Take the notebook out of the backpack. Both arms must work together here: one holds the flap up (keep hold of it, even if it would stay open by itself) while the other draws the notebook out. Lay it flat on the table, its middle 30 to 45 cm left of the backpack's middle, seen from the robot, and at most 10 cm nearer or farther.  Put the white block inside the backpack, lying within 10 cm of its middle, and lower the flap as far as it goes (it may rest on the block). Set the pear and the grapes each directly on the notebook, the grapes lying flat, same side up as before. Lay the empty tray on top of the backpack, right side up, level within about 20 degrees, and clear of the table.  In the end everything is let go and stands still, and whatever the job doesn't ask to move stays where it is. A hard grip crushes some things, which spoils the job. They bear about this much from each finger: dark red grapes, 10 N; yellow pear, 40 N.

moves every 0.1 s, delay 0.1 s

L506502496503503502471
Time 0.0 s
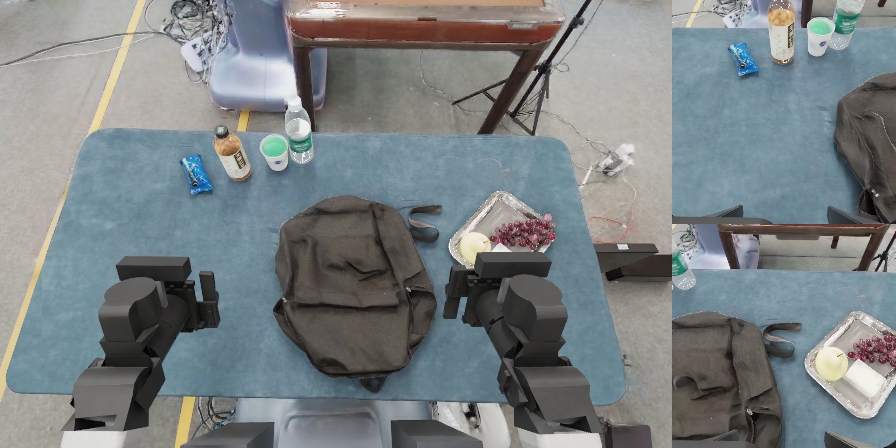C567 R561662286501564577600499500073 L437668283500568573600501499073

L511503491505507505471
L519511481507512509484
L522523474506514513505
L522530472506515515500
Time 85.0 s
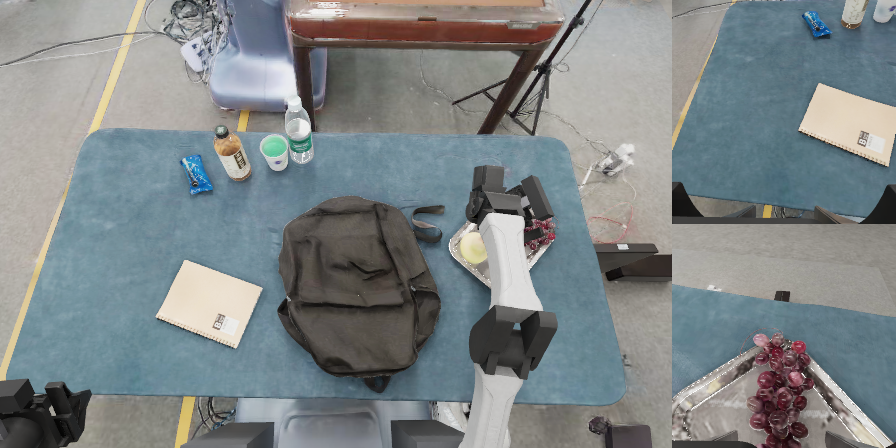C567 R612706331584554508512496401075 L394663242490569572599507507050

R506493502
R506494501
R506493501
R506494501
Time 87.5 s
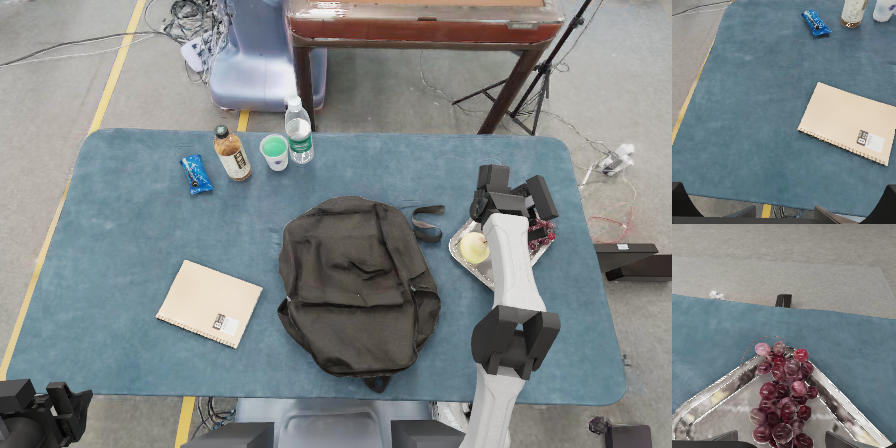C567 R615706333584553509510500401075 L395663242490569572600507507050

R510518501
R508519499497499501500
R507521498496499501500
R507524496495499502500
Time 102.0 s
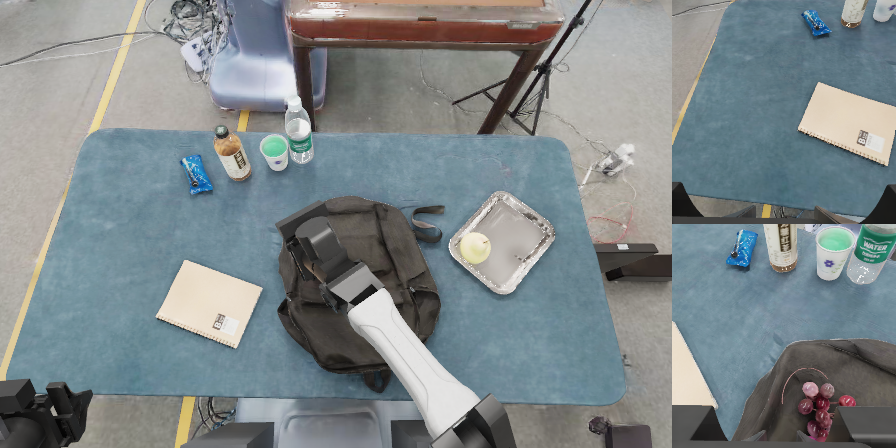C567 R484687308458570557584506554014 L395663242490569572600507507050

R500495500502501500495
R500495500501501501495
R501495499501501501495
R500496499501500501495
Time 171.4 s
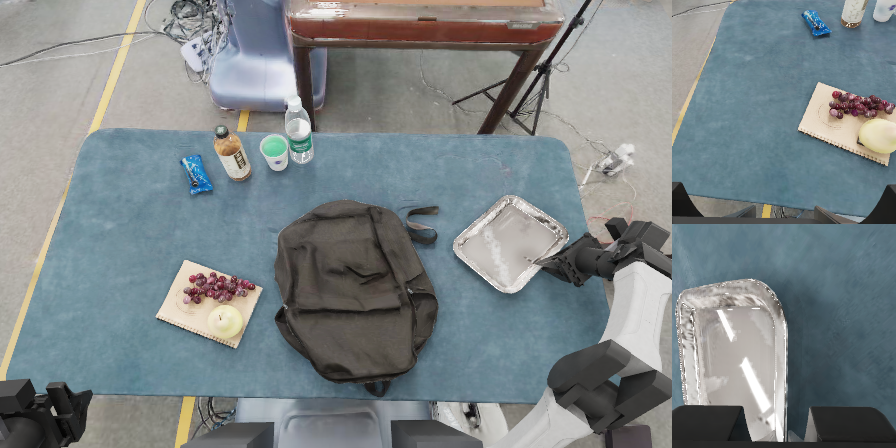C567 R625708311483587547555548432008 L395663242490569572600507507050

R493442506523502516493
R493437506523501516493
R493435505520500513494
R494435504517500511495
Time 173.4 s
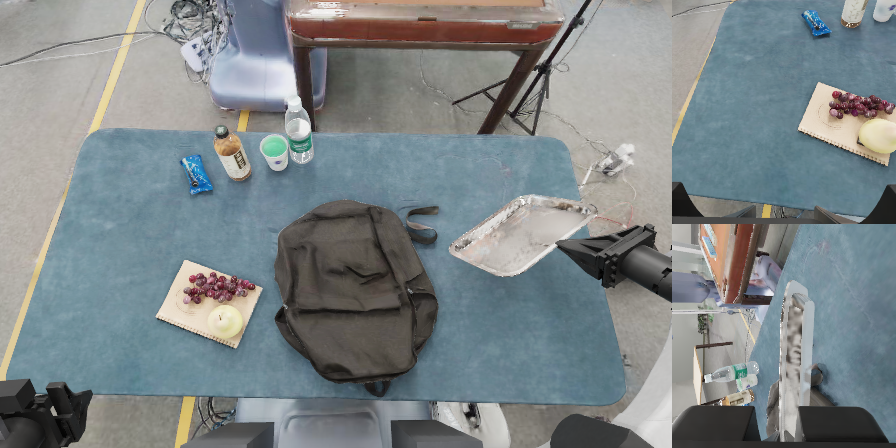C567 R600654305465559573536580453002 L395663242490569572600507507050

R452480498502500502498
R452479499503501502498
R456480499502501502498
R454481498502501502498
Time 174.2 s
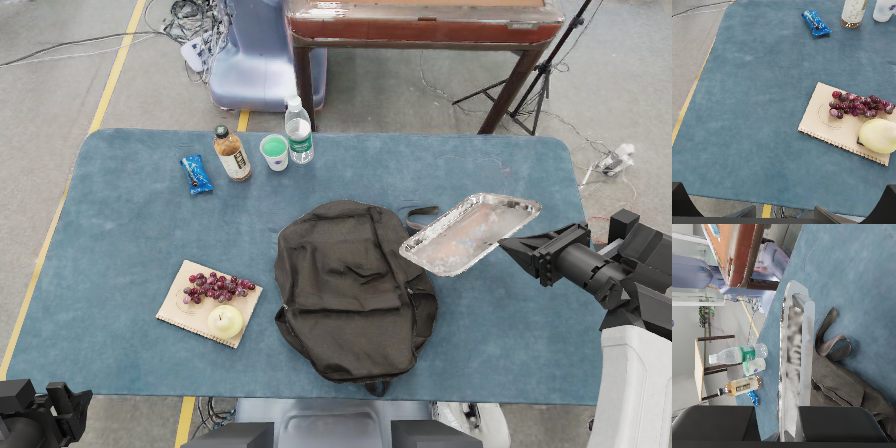C567 R573652305464558573537581454002 L395663242490569572600507507050

R459484498502502502498
R458484498502502502498
R457483499502503502498
R460483499502503502498
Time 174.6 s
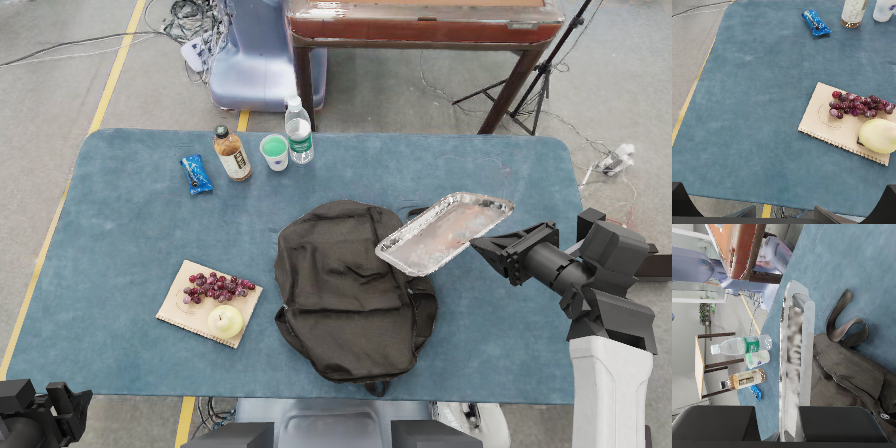C567 R561652305463558573537581454002 L395663242490569572600507507050

R459483499502503502498
R459484499502503502498
R462485499502503501498
R461485500503503502498
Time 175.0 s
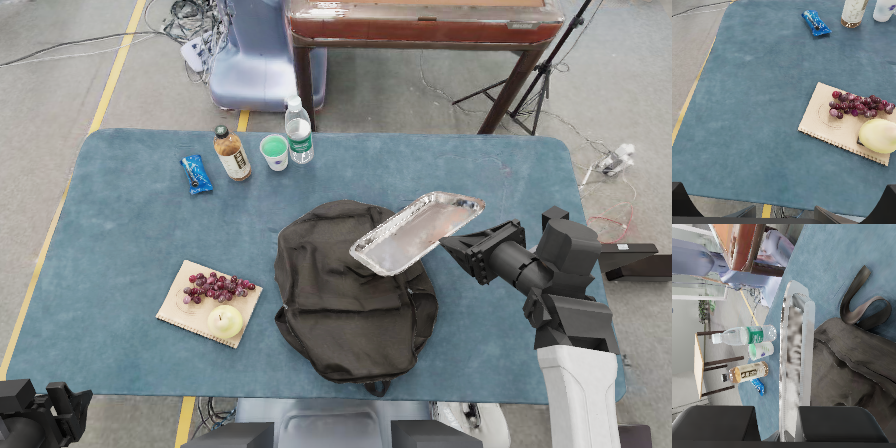C567 R547651305463559572537580454002 L395663242490569572600507507050

R461485502503504502498
R465486502503504502498
R464487503503503502498
R463487505503504502498
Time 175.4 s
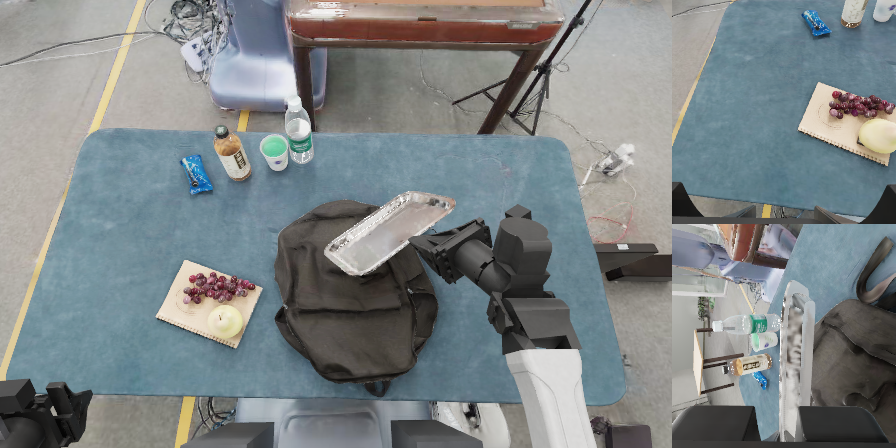C567 R533652306463558572538581454002 L395663242490569572600507507050

R469488504502503502498
R467491506502503502498
R465493511502504502498
R469495512501504502498
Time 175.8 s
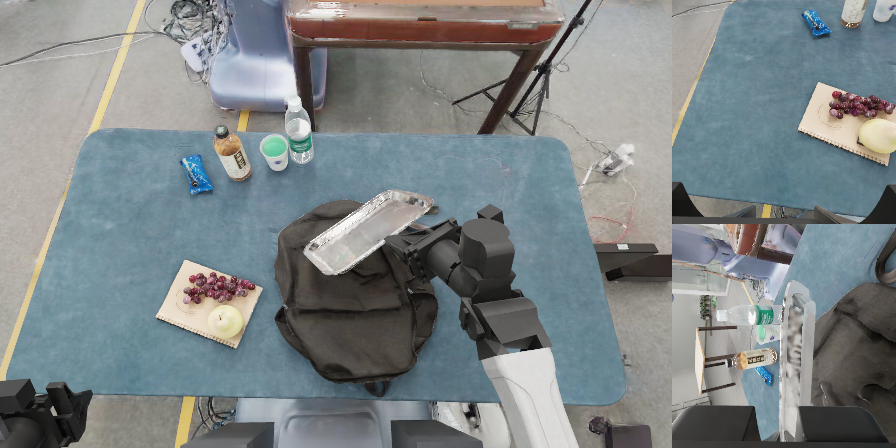C567 R521651306463557574538581456002 L395663242490569572600507507050

R466499512500503502498
R465497514502504502498
R469491513504503502498
R479499505504503502498
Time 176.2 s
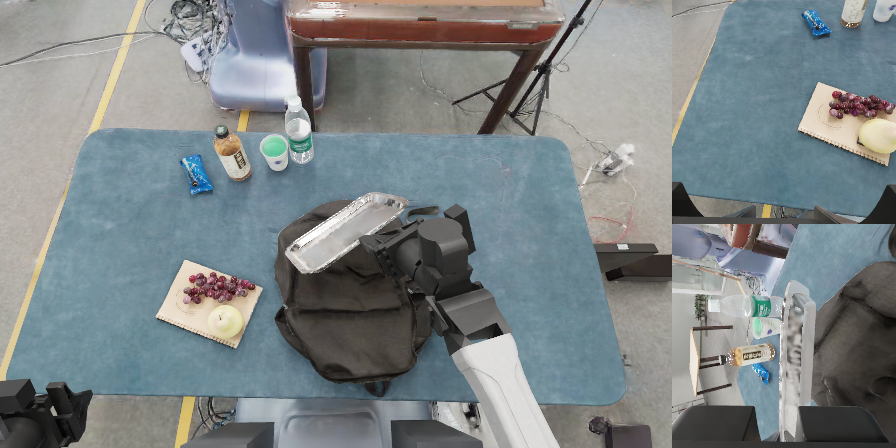C567 R510657307464560572539579454002 L395663242490569572600507507050

R491507500504503503498
R501518492502503502498
R508524482
R511513478502502502498
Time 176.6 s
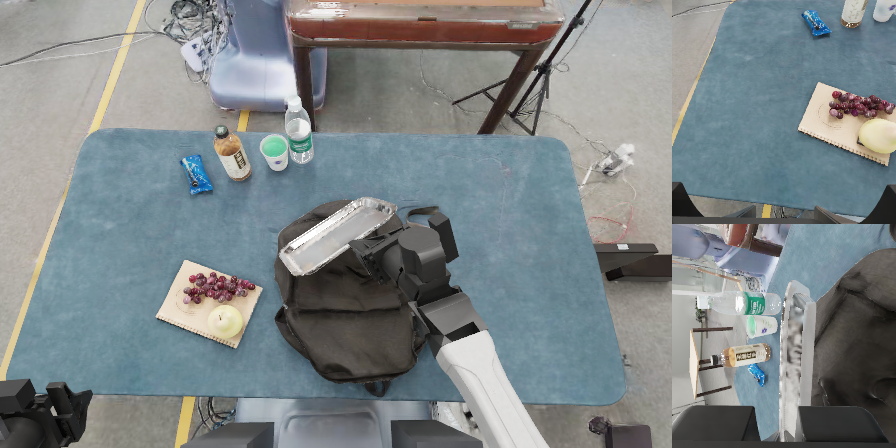C567 R510669306465561571539578452003 L395663242490569572600507507050

R513502478505501503498
R516501477504501502498
R519506477503500502498
R517511477502500501499
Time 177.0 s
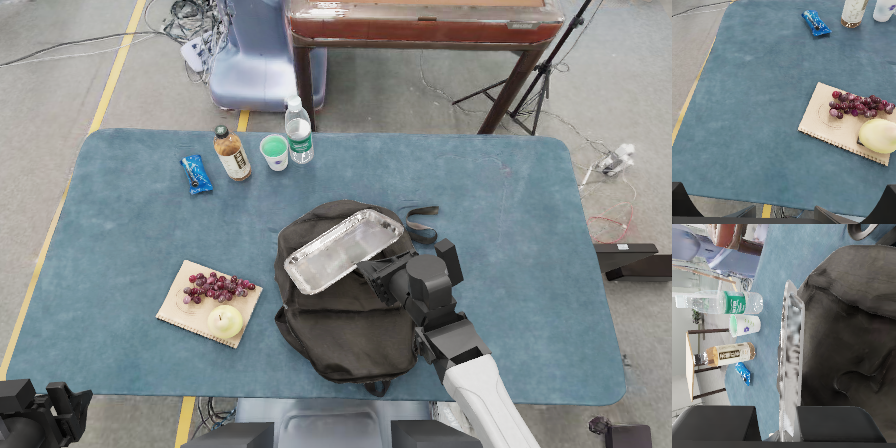C567 R514674299466560573537579452002 L395663242490569572600507507050

R515514478501499500499
R513516480500498499499
R514520481499498498499
R513522483499498497499
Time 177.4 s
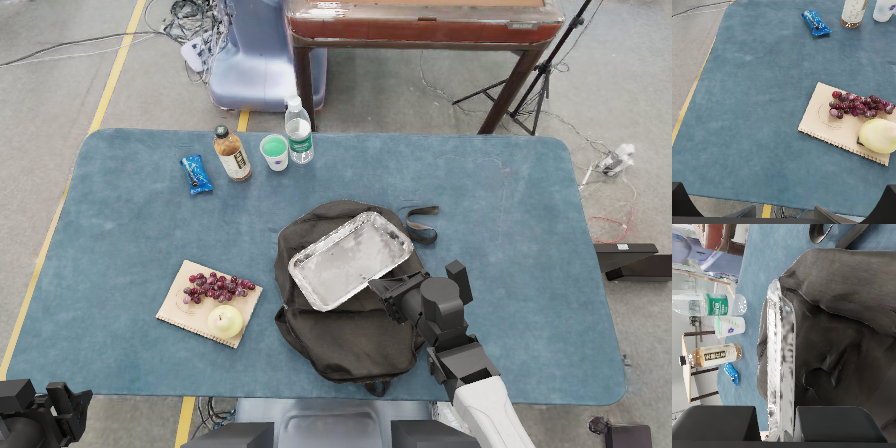C567 R520682292466561572537579450002 L395663242490569572600507507050

R511521485499498497498
R507512490500498497498
R505508493501498497497
R504507495501498497497
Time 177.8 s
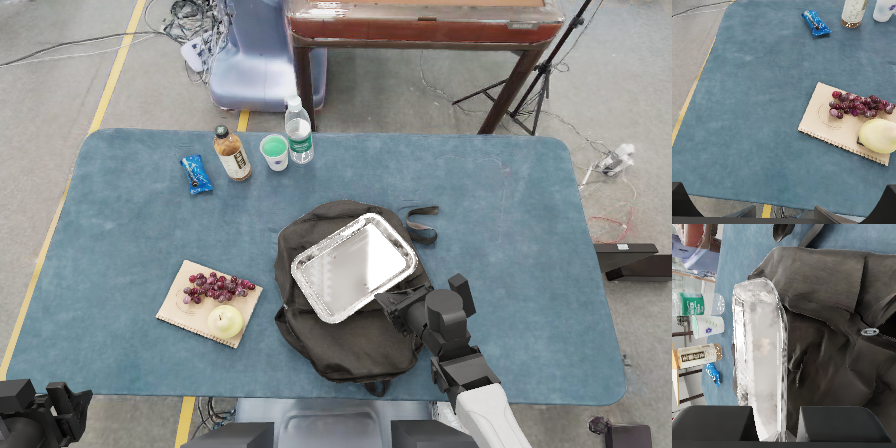C567 R523691288467565569539576447004 L395663242490569572600507507050

R504508495500499496497
R504509496499499496497
R504507498500499496497
R504505499500499497497
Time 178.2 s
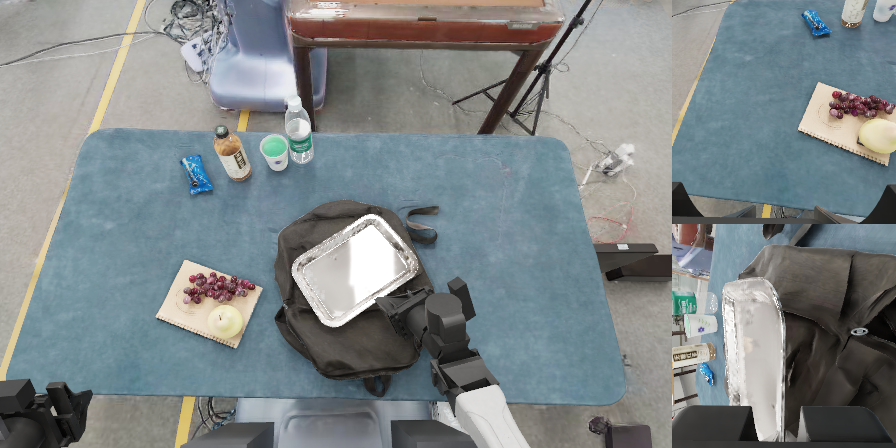C567 R524694286468566568540575447004 L395663242490569572600507507050

R504507499500499497497
R504509499499499496497
R504511498499499496497
R504512498498499496497
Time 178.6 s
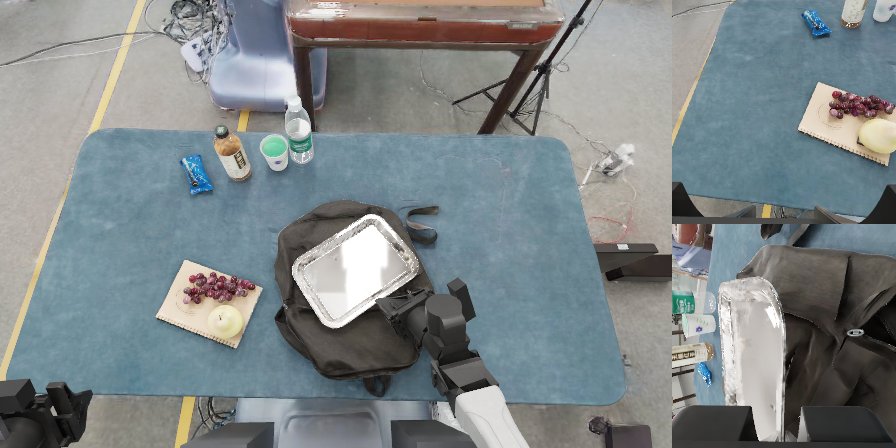C567 R524695286468566568541575447004 L395663242490569572600507507050

R504512498498500496497
R503509499498500497496
R503507500499500497496
R503506500499499497496
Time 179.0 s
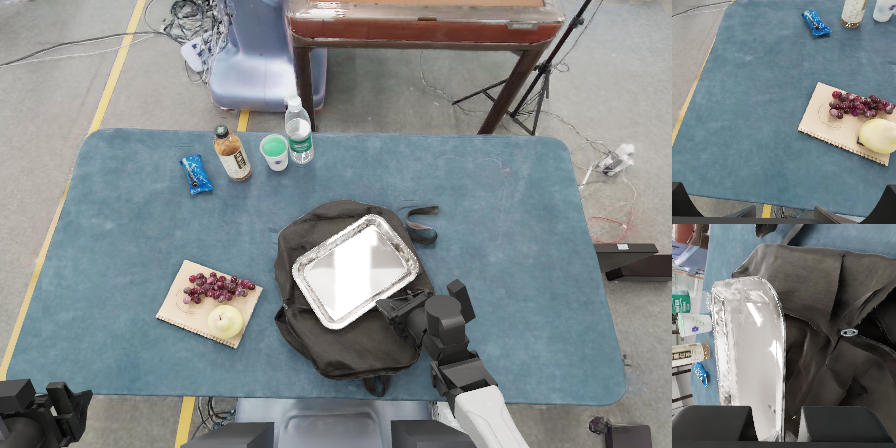C567 R524696285468566568541574447004 L395663242490569572600507507050

R503506500499500497496
R503506500499500497496
R503506500499500497496
R503506500499500497496
R503506500499500497496
R503506500499500497496
R502506500
R502504500
R501502500
hold
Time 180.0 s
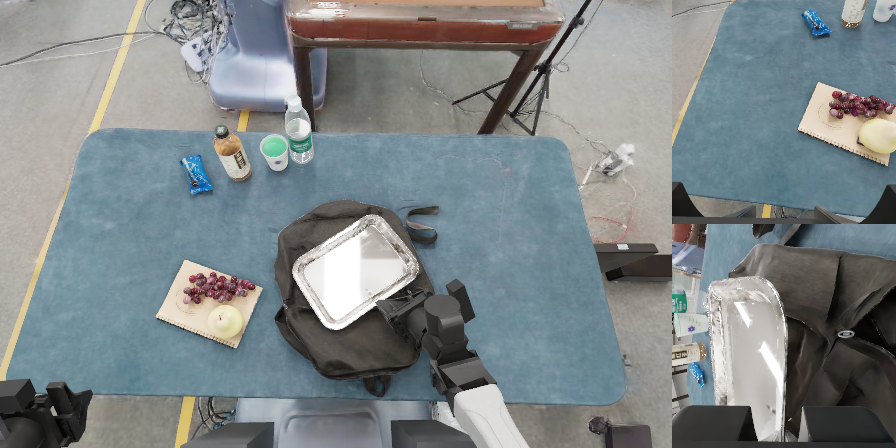C567 R525697285469567567543573447005 L395663242490569572600507507050

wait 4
R501499500500500499523
R501497499500500499523
R500494500500500500519
R499489501
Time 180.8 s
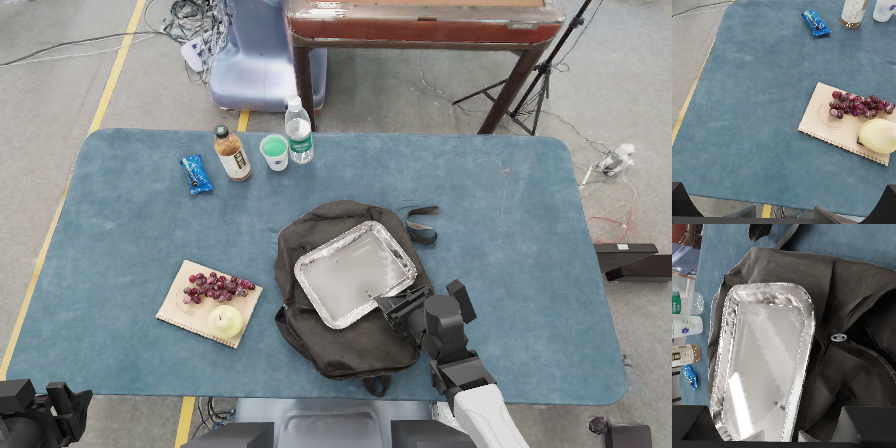C567 R526698285472569567545571446029 L395663242490569572600507507050

R500484499502500503500
R503480497503500503500
R507473494504500504500
R509469491505500504500
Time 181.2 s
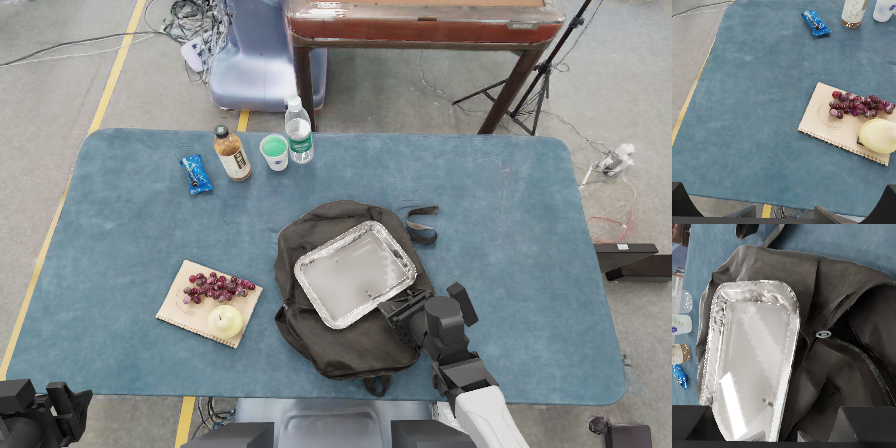C567 R528699282474572564546568443027 L395663242490569572600507507050

R512467487505499505500
R515467483505499505500
R519466480505498505500
R521466479504497505500
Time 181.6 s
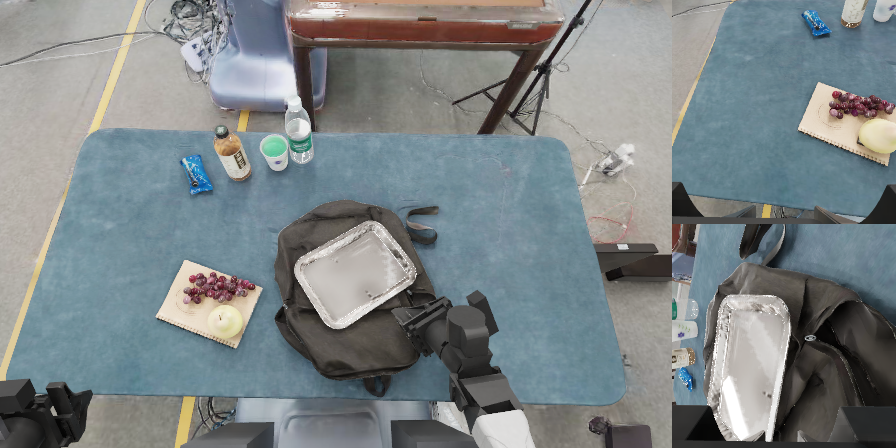C567 R536692276475571565545568442027 L395663242490569572600507507050

R514471484505497505500
R513468487506496504500
R513465487507496504500
R514462489507496504500
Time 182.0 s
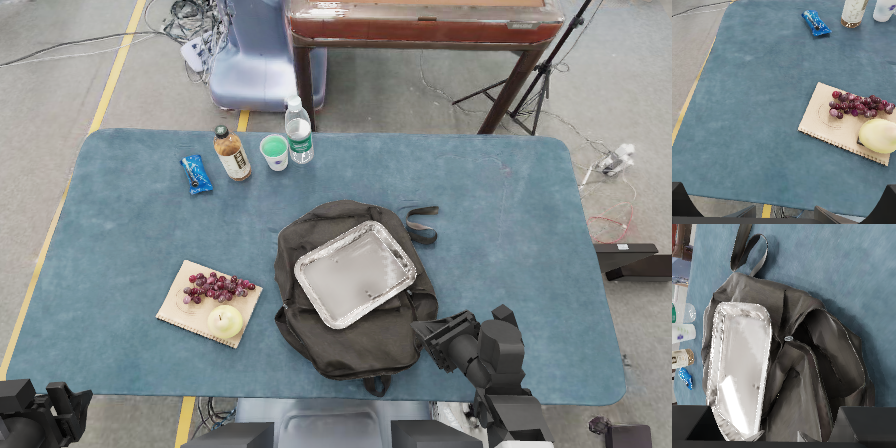C567 R543690270475574563544567440027 L395663242490569572600507507050

R506462498510496504500
R504463500510495503500
R504467498509496503500
R505468498509497503500
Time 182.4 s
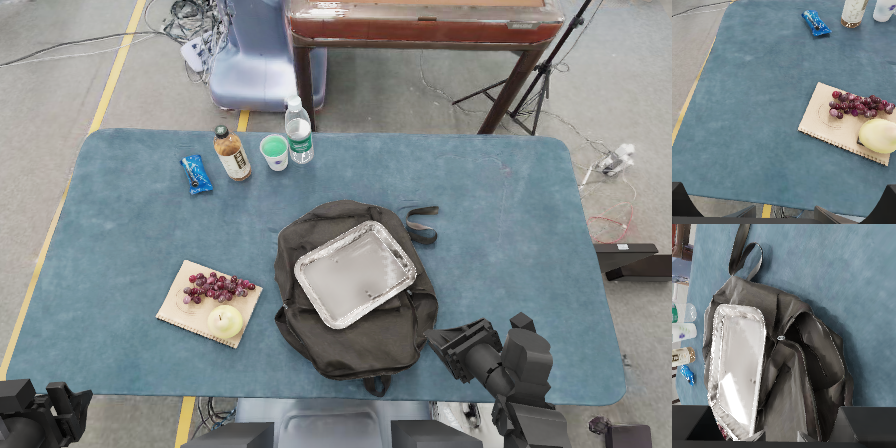C567 R549686266473573562544567440027 L395663242490569572600507507050

R504468500509497503500
R502469500508498503500
R502470501508498502500
R502471501508498502500
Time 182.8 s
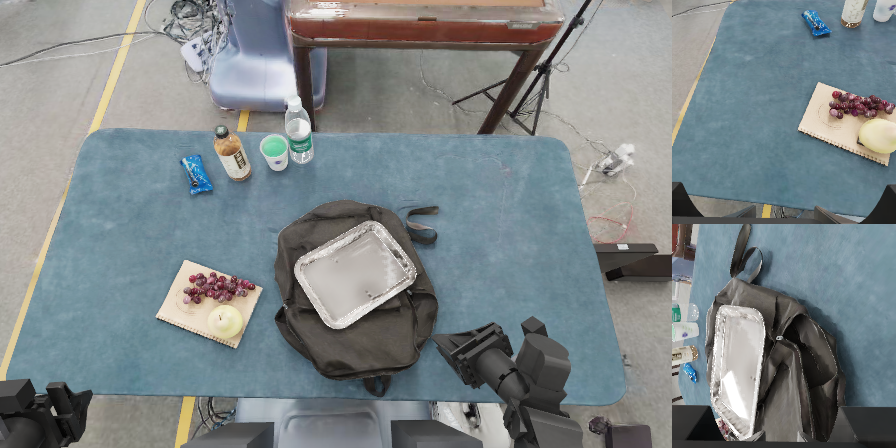C567 R551684264472573562544568441027 L395663242490569572600507507050

R503471502509498502500
R502472502509499502500
R500473503508499502500
R498475504508499502500
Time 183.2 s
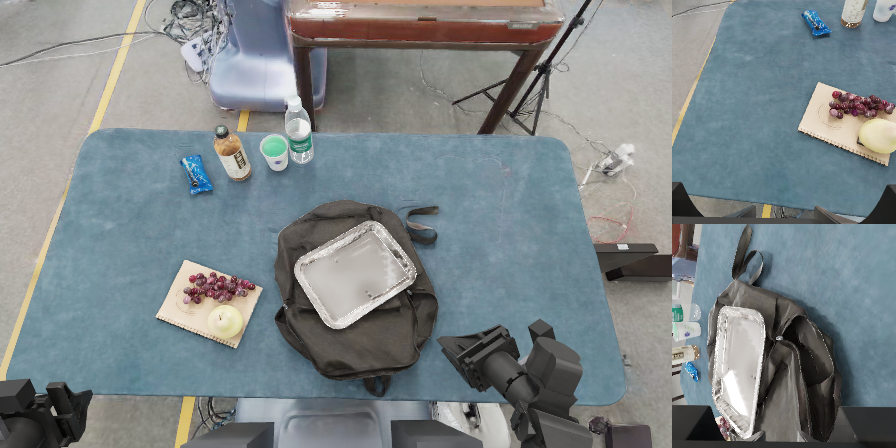C567 R553682263471572563544568441027 L395663242490569572600507507050

R498476505508499502500
R498477505507499502500
R498477505507499502500
R498477505507500502500
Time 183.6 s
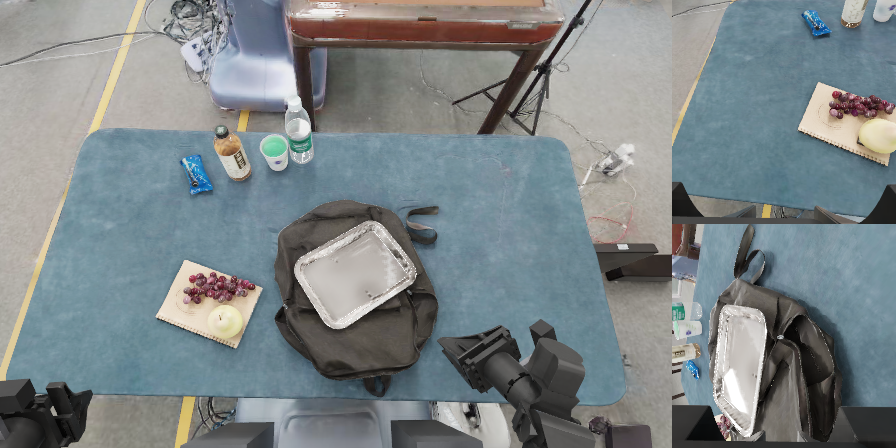C567 R553682263471572563544568442027 L395663242490569572600507507050

R498477505507500502500
R498478505507500502500
R498478505507500502500
R498478505507500502500
R498478505507500502500
R498478505507500502500
R498481505506500502500
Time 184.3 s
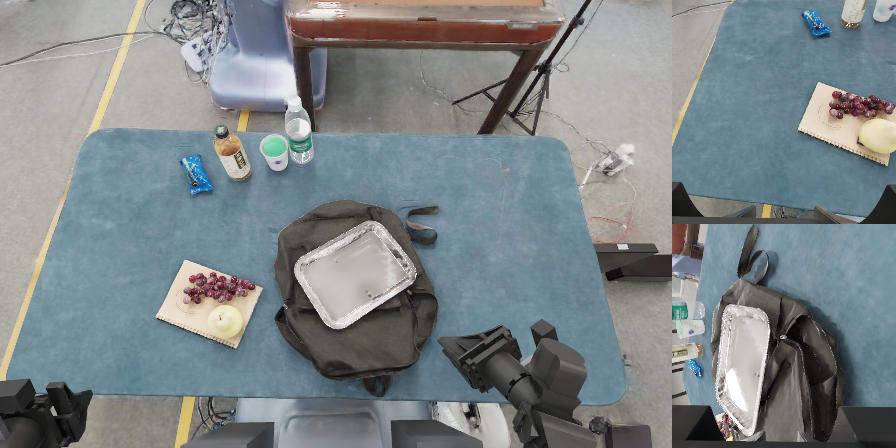C567 R553679263470570565545570445027 L395663242490569572600507507050

R498488503503500502500
R499495502
R499497501
R500498501
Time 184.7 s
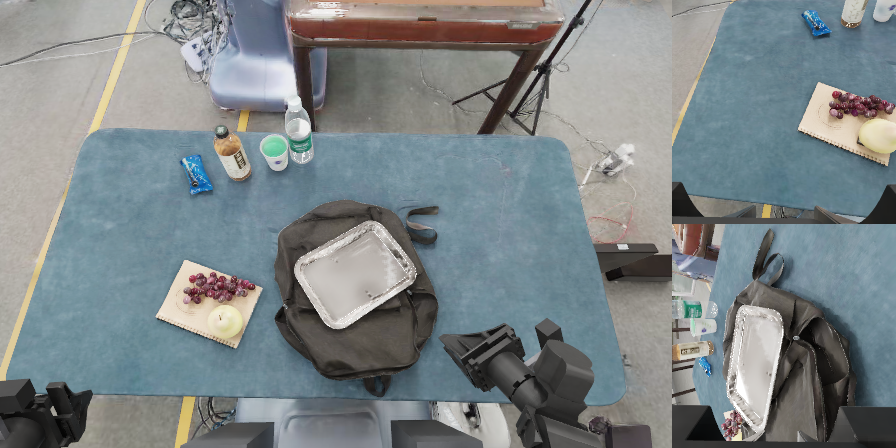C567 R552676264469568567544572447027 L395663242490569572600507507050

R500498501
R500498501
R500498501
R500498501
R500498501
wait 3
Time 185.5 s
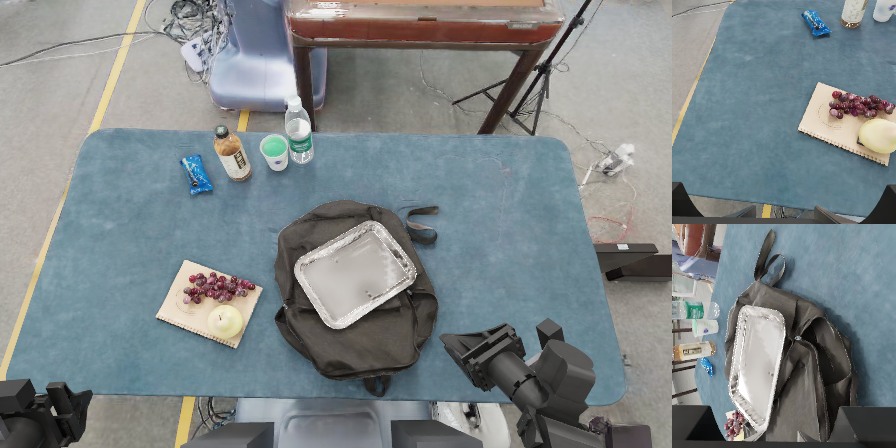C567 R552676264469568567544573447027 L395663242490569572600507507050

hold
hold
hold
hold
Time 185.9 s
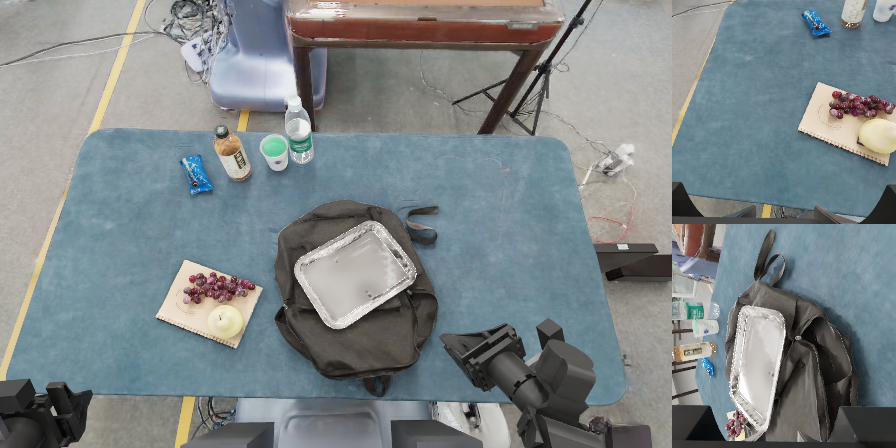C567 R552676264469568567543573447027 L395663242490569572600507507050

hold
hold
hold
hold
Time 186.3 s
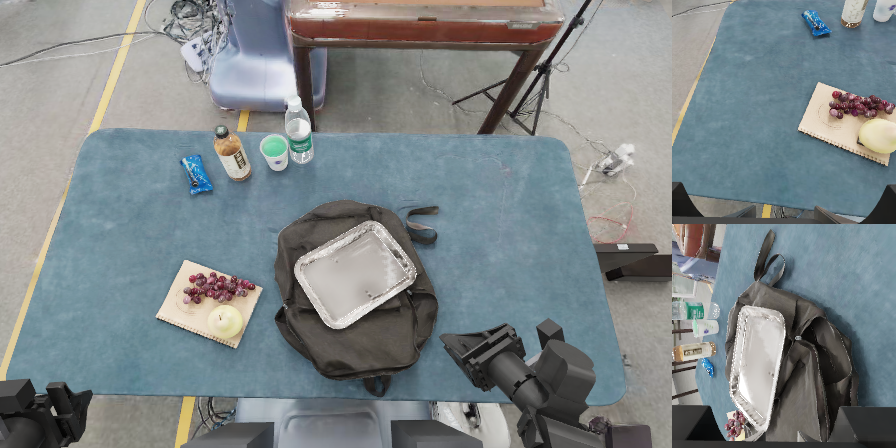C567 R552676264469568567543573447027 L395663242490569572600507507050

hold
hold
hold
hold
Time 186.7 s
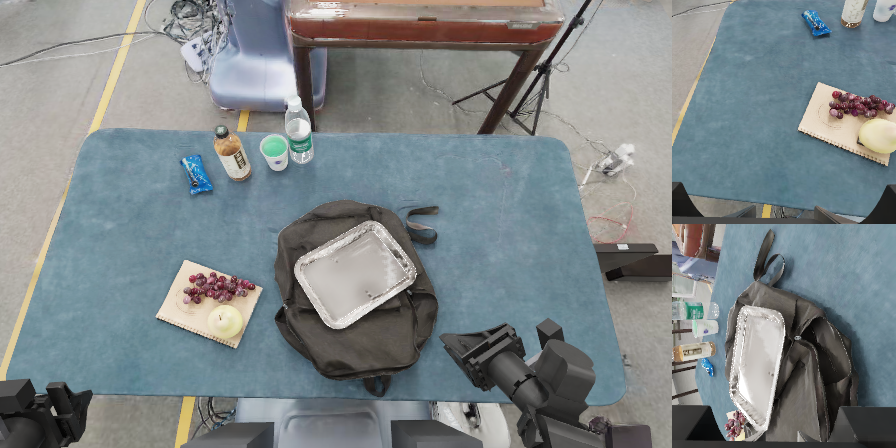C567 R552676264469568567543573446027 L395663242490569572600507507050

done
